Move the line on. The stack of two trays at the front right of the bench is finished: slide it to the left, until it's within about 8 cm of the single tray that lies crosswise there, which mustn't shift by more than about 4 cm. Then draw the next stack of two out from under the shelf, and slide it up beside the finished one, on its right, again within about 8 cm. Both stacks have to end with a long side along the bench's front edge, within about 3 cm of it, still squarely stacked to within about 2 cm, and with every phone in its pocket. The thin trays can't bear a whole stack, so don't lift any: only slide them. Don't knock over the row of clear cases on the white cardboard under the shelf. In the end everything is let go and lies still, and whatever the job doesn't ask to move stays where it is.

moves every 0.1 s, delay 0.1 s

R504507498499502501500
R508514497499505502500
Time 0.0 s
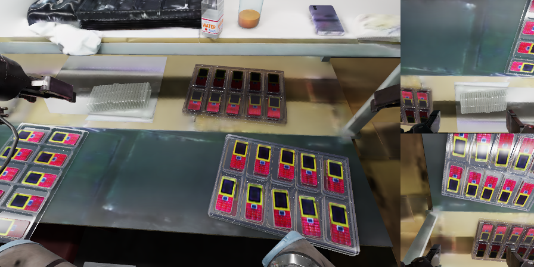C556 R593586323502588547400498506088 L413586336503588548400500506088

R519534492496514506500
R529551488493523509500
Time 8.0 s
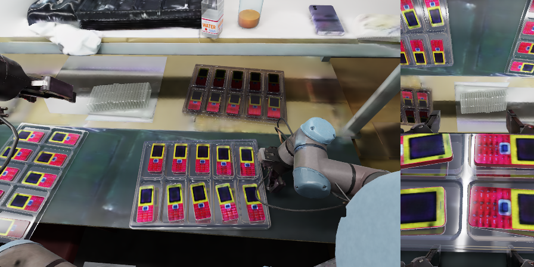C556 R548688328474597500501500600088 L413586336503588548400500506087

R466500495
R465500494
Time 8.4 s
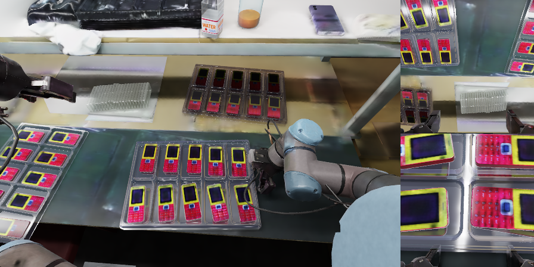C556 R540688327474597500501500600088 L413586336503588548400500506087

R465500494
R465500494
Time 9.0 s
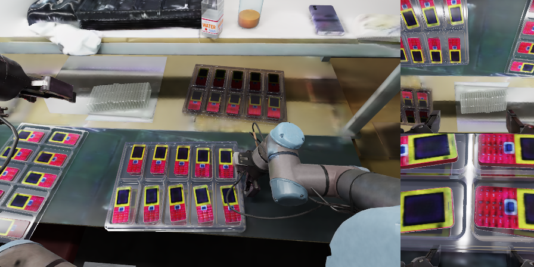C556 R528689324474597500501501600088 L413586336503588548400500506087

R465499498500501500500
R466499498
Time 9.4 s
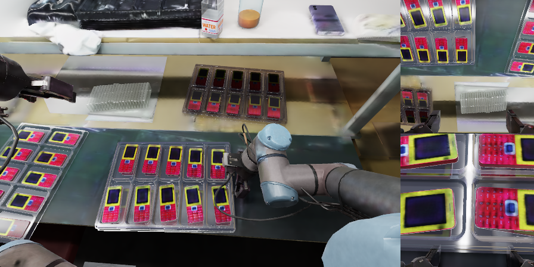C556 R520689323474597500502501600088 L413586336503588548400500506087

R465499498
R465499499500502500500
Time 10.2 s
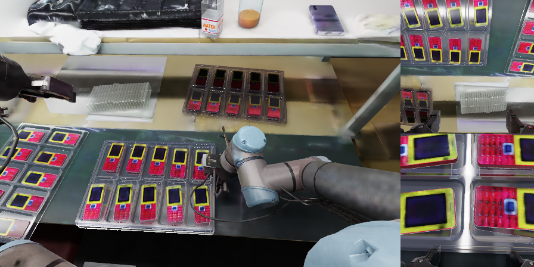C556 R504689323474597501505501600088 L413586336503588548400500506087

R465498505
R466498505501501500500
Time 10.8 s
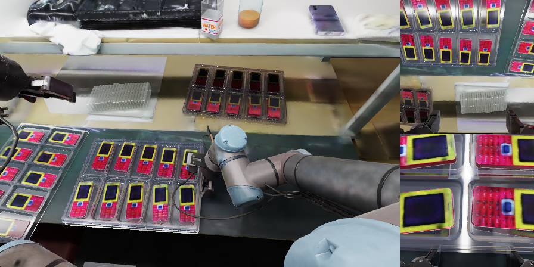C556 R493689324474597501507500600088 L413586336503588548400500506087

R480499504
R487499503
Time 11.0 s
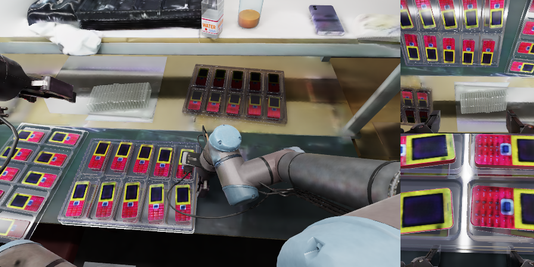C556 R489689325474597501507500600088 L413586336503588548400500506087

R492499502
R495499502
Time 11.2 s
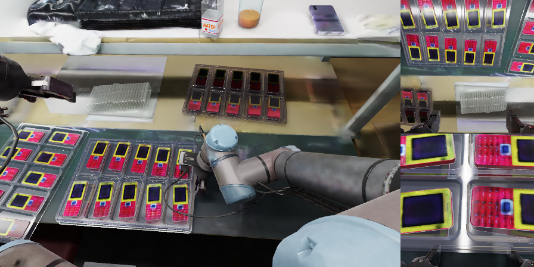C556 R487689325474597501507500600088 L413586336503588548400500506087

R497499501
hold
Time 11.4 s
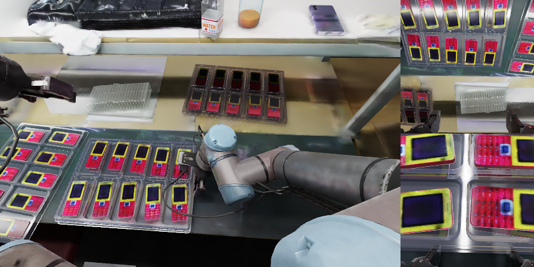C556 R487689325474597502507500600088 L413586336503588548400500506087

hold
hold
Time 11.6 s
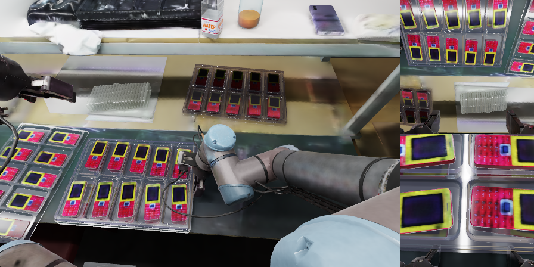C556 R487689325474597502507500600088 L413586336503588548400500506087

hold
R506494501501499499500
R512488501501498499500
R521469509504493495500
R529452518506488492500
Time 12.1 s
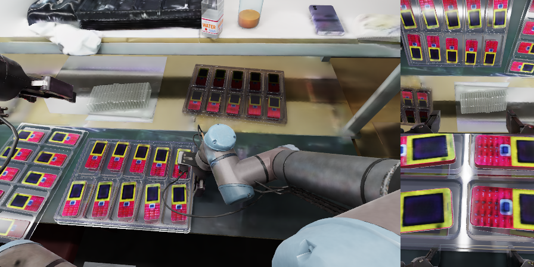C556 R487688325475597502506500600088 L413586336503588548400500506087

R531451536508484489500 L504510506500500499460
R531454553510482488500 L508519512501500498460
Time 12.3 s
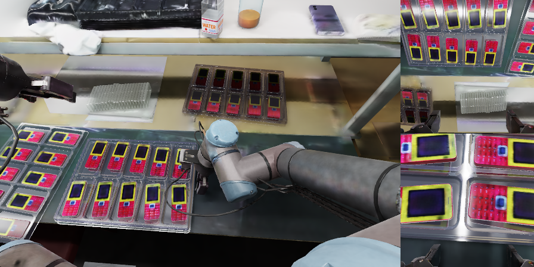C556 R490683327477597503502498600088 L413586336503588548400500506087

R528466559510481487500 L518542526502500496460
R525477560511480487500 L526562538503501494490
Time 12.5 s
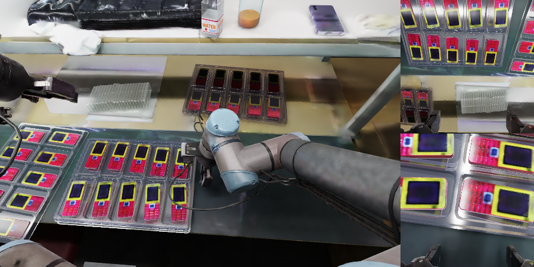C556 R494677333482598505494494600088 L414588337503587548400500506082

R524486561512477485500 L533577549504501491460
R523492561513474482500 L537586556505501489460
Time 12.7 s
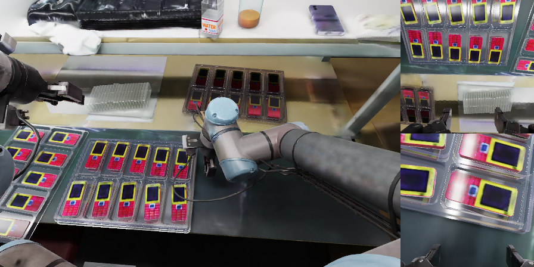C556 R497674340486599508485490598088 L417594342505587549400502506054

R525495566516469479500 L539589560505501487460
R526496571519464476500 L540589562506501486460
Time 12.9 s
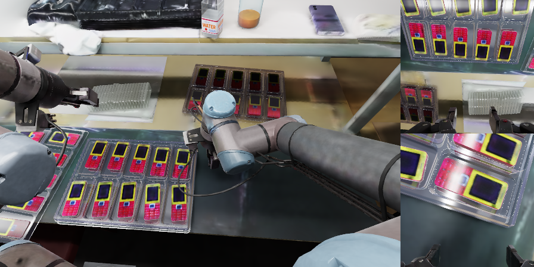C556 R499673347492599513475486596088 L422604348509585551400507507044

R527497575521460473500 L539585562506501486460
R527498577522457471500 L538580561506501486473
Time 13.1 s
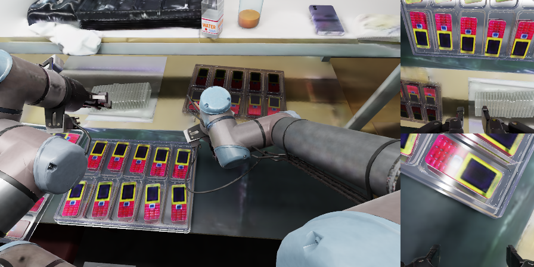C556 R502673356499598519460482590088 L427615356514584553401512508020

R528498578523456470500 L536574558506501487488
R528499579523455469500 L535569557506501487493
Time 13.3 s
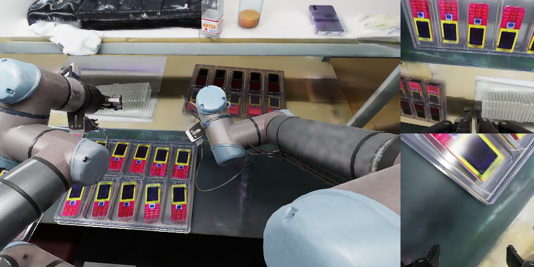C556 R505673365506595529442479579088 L431624364519581555402518509005

R529499582524455469500 L534565557506501487500
R530499585524455469500 L533562558506501487500
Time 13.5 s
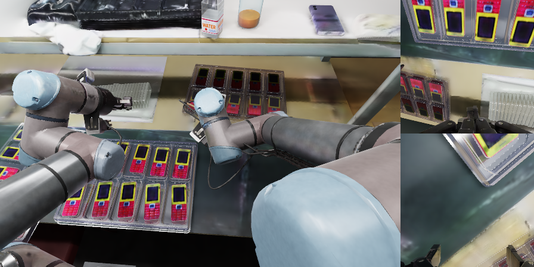C556 R508673374511591540426481564088 L436633371524579557403523510000

R533500593523457470500 L535562562505501487500
R535500599522459472500 L536561566505502488500
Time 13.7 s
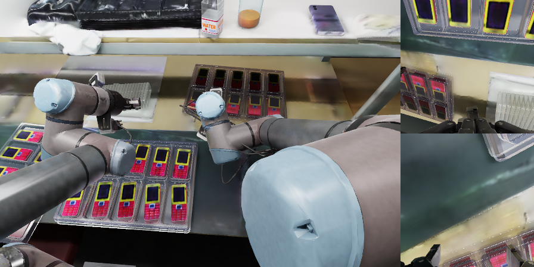C556 R511673385513585551413485547088 L440640378528576559404528511000

R537501605516470478500 L537558570505501488500
R539502609511480485500 L537556572505501489500
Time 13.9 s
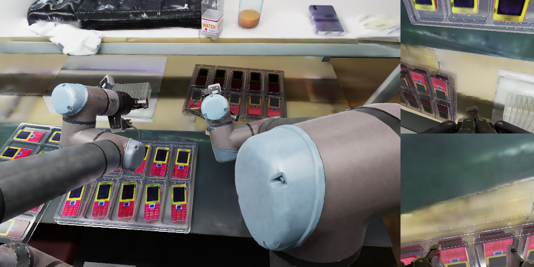C556 R515673396513578561405492530088 L444647386533573560406532512000

R540502611506489491500 L537552573505501490500
R540503613503494495500 L536549573504501491500
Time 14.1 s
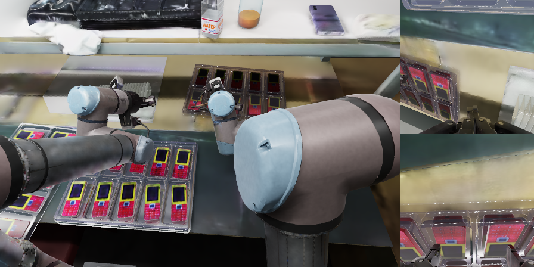C556 R519673409512574567402497520088 L449654395536570562408536513000

R540503614501497498500 L535544573503501494500
R540504614 L535540573502501495500
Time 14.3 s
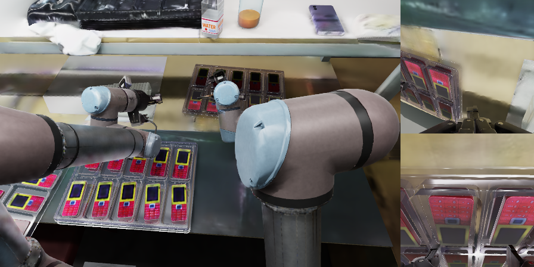C556 R524673423511572568401499517088 L453660403539567563409540514000

R539503614 L534534573
R539503614 L534530574
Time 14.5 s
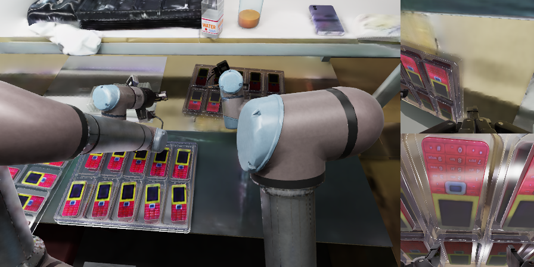C556 R528674437511572568401500516088 L457665412541566563410541515000

R536503609 L532525571
R534502603 L530521569
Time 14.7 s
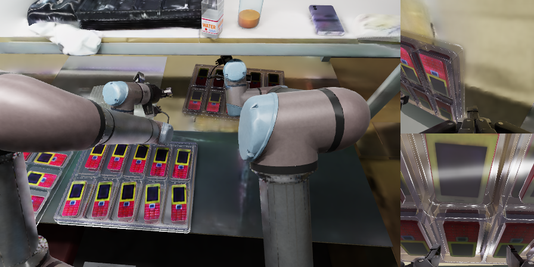C556 R532674451511572568401500516088 L461668421542565563411542515000

R528502584 L525515557
R523501566 L520511545
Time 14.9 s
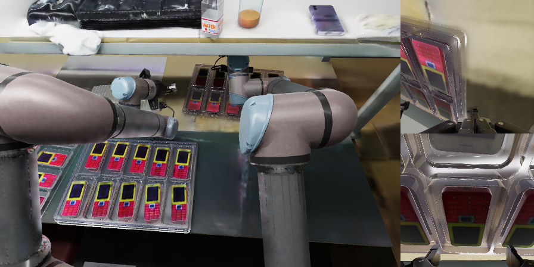C556 R536675464511572568401500516088 L465671430542565563411543515000

R516501542 L513507530
R511500525 L508504518
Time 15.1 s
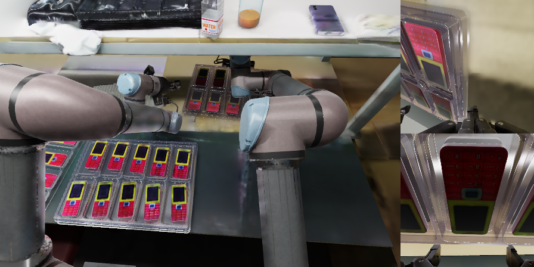C556 R539675473511572568401500516088 L467672436542565563411543515000

R507500513 L504503509
R505500506 L502502504
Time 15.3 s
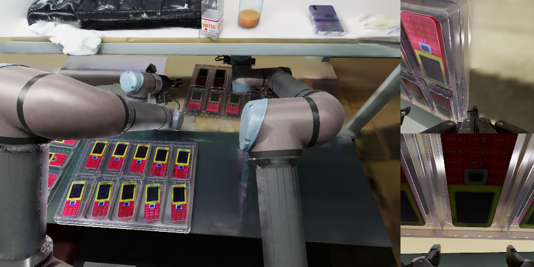C556 R540675476511572568401500516088 L468673438542565563411543515000

R504500503 L501501502
R503500501
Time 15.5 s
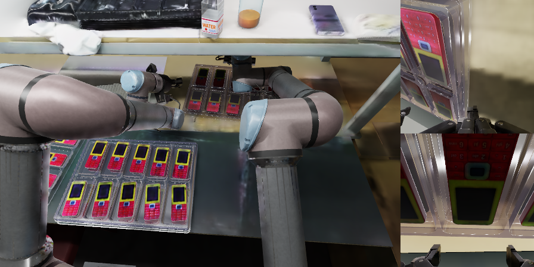C556 R540675477511572568401500516088 L468673439542565563411543515000

R503500500
R502500500
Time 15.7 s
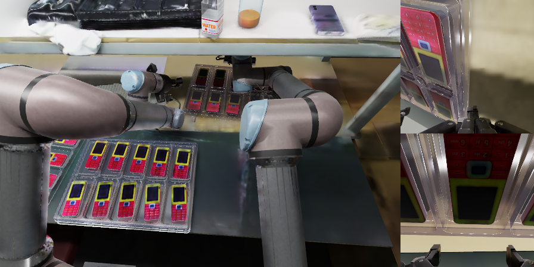C556 R541675477511572568401500516088 L469673439542565563411543515000

hold
hold
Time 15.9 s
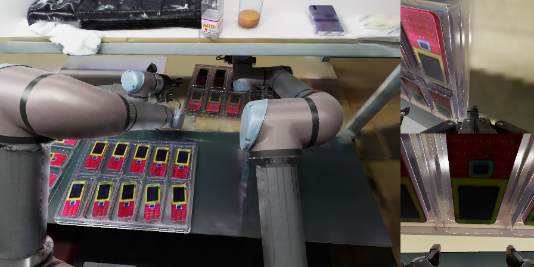C556 R541675477511572568401500516088 L469673439542565563411543515000

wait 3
R500503505498500500500 L501504499498500501500
R501505510495500501500 L503508500497501501500
R503513515489501502500 L505516499491504502500
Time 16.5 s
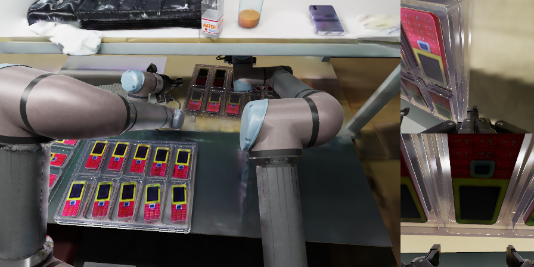C556 R541675478511573568401500516088 L469673439542566563411543515000

R504521518483501503500 L507523499486507503500
R504528516479501504500 L508528498482509503500
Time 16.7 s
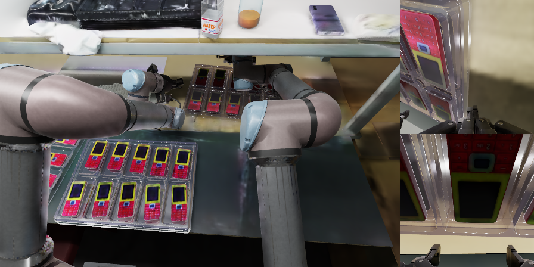C556 R541676479511575565401500516088 L469675439542568561411542515000

R503532512477500504500 L507530498480510503500
R502532504479500504500 L510525498483508503500
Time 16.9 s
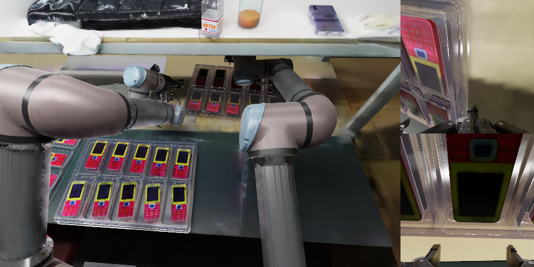C556 R542679482510580559401500517088 L470678438543572554411542515000

R501531497481500503500 L513520497486507502500
R499523490486500502500 L515514497491504501500
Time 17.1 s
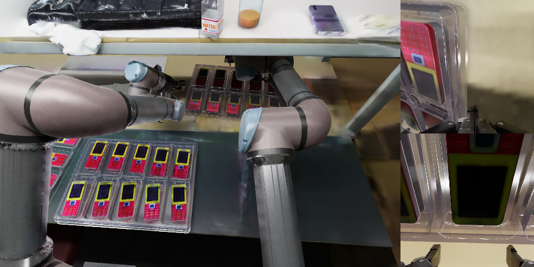C556 R542683483508586551401500517088 L471681438544577547411542515000

R498516486489500502500 L516508497494503501500
R502509485491500501500 L517505495497502500500
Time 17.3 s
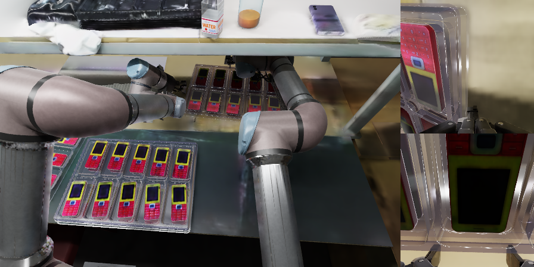C556 R542686482508589545401500516088 L473683438544579542411542515000

R505505485492500501500 L517502494
R511504483491500501500 L519501491499500500500
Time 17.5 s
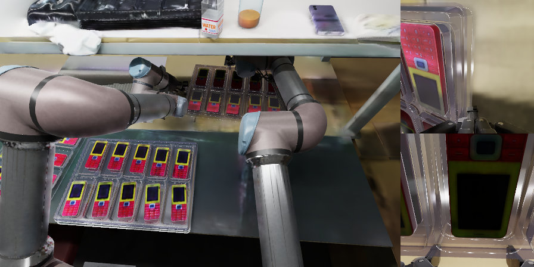C556 R542687480507590542401500517088 L475684437545580541411542515000

R515504483491499501500 L522501487
R519503482492499501500 L526501483
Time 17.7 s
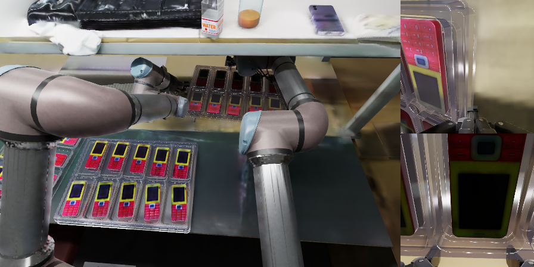C556 R543688478507592539401500517088 L476684437544580540411542515000

R520501482493498501500 L528499481500499500500
R522500482495498501500 L528498480
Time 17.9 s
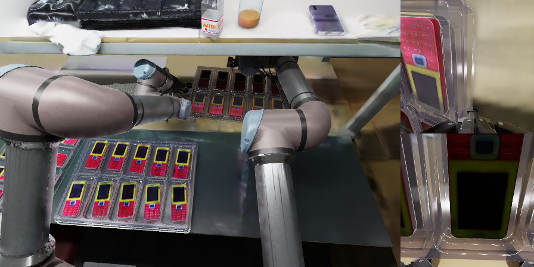C556 R545689476506593535401500516088 L479685435544580540410542514000

R522499482497498501500 L528498479500498500500
R522499482 L528497478
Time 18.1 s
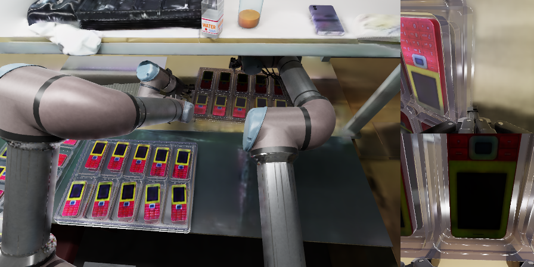C556 R548689474505594533401500515088 L482685432544580540410542514000

R521498481499498500500 L527497477500498500500
R521499481 L526497476500498499500
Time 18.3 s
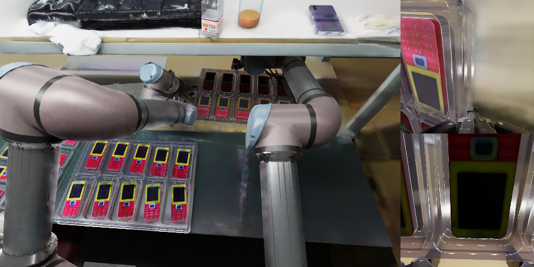C556 R551689472505594532401500515088 L485685430543581541410542513000

R520499480500498500500 L526497475501498499500
R519499479500497500500 L525498474501498499500
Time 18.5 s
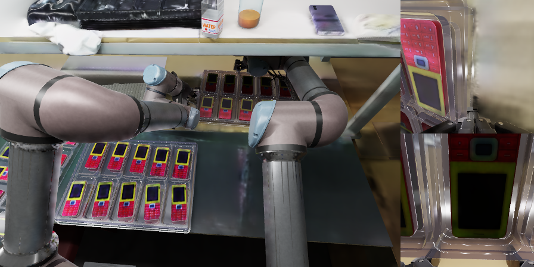C556 R553689470505595532401500514088 L488685427543581541410542512000

R518499478 L524498474501498500500
R516499477 L523498473500498500500
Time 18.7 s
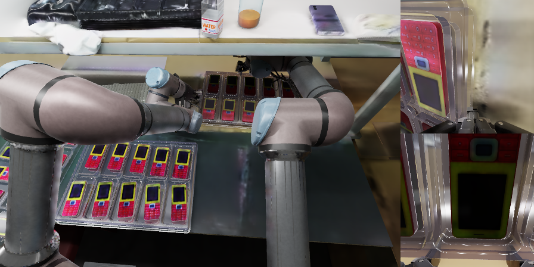C556 R555689468504595532401500513088 L491685424543580542410542511000

R515499477500497500500 L521498472500498500500
R514499476 L520498471
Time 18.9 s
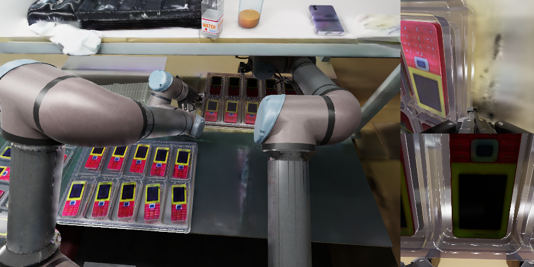C556 R558689465504595532401500512088 L494685421542580542410542510000

R513499475 L519498470500498499500
R511499473500498500500 L517498470
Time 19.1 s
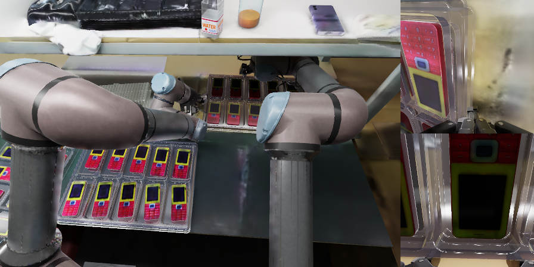C556 R559688462504594533401500511088 L496685417542580542410542510000

R510500472 L515497469500498499500
R508500471500498500500 L513497468500498500500
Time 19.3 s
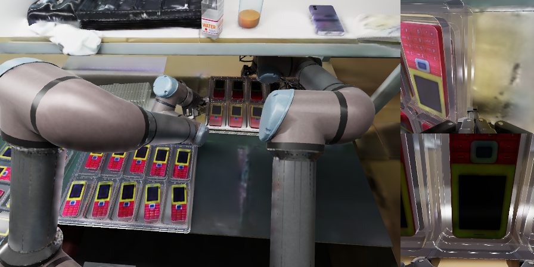C556 R561688459504594533401500510088 L498685413542580543410542509000

R506500470 L511497468
R504500470499498500500 L509498467501498500500
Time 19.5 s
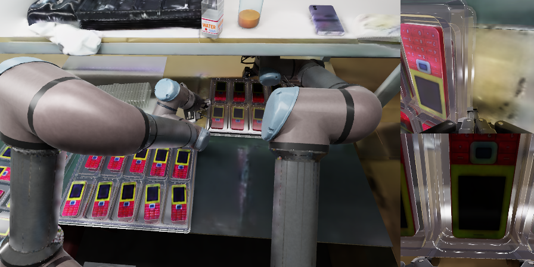C556 R562688456503594533400500509088 L499685410541580543410542508000

R502500469 L507498467
R500501468 L504497469
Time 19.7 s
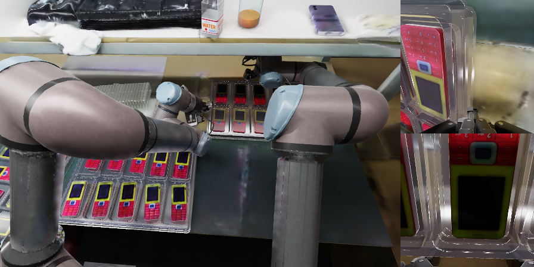C556 R562688453503594533400500509088 L500685406541580543409542507000

R499501467499498500500 L501496471
R498501466 L499494477
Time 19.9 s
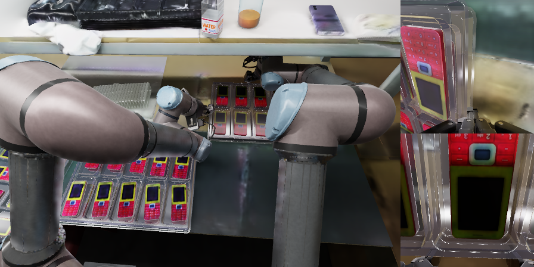C556 R563688449503594533400500508088 L501685402541580544409542507000

R497501465 L498492482
R497501464 L497491486
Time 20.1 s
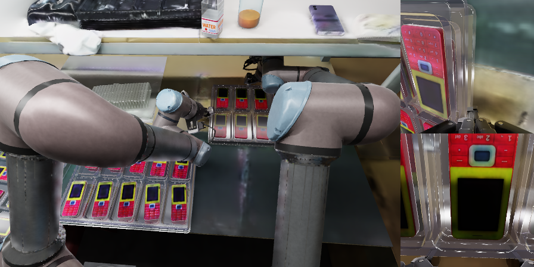C556 R562688445503595533400500507088 L501684399541580544409542507000

R497501464 L496490489
R497501464 L496489490
